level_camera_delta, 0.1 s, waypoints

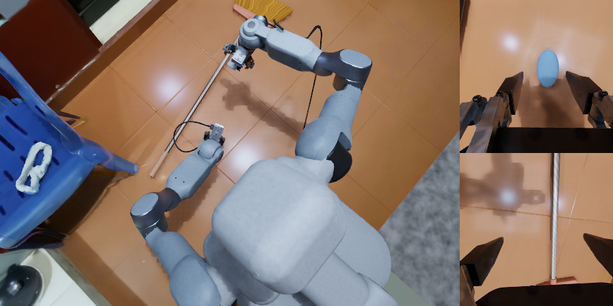R 25 1220 624, -19 97 15, -84 -24 49, 100. L -71 1399 333, 1 90 44, 94 14 -31, 54. Camera 1435, 0 99 17, 100 0 0

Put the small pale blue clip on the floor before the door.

R500500500500501500501 L490430480500500499547
